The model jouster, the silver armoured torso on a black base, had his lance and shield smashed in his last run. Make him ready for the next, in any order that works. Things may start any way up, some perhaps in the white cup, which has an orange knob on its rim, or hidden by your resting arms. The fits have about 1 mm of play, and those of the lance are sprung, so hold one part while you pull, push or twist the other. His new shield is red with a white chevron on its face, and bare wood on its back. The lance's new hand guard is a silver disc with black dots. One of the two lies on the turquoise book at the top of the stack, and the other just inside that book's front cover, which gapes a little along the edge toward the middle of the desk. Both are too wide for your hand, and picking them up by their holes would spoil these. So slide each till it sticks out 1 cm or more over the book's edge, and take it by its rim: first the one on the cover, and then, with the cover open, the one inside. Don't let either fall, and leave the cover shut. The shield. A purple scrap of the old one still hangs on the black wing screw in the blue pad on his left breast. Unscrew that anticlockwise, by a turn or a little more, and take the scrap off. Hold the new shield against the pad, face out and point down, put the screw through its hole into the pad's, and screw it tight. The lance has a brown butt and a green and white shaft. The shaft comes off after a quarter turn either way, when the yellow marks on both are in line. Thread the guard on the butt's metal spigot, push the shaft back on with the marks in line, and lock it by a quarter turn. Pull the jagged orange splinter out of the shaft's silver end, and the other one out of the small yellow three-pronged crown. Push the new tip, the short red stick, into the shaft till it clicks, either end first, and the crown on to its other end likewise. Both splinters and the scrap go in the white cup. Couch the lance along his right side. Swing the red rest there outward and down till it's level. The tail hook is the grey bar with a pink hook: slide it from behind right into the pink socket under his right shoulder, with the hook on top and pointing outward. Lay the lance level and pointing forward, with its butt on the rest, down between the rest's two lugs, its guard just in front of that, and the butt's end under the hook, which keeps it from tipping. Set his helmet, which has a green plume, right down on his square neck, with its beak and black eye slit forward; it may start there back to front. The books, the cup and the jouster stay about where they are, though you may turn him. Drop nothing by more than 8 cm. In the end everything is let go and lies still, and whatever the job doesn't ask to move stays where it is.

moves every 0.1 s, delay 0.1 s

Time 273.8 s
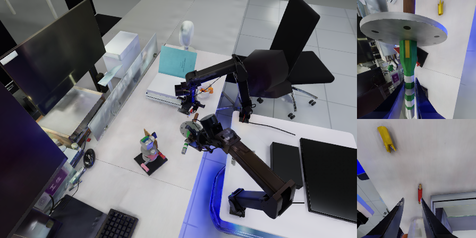C551 R515740455504600499412505547034 L506698375441572535565569468018

R500510525515500496500
R500507521512500497500
R500504516509500498500
R501502513507500499500
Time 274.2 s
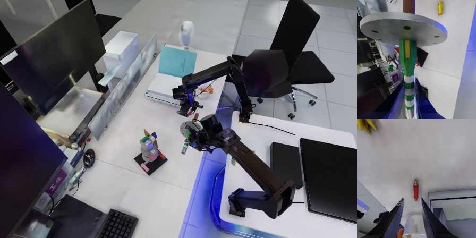C551 R515745461510599511412504547035 L506698375441572535565569468018

R501500510507500500500
R500500510506500500500
R501500510506500500500
R501500509506500500500
R501500510506500500500
R501500510506500500500
R501500510506500500500
R501500509506500500500
R501500510506500500500
R500500507505500500500
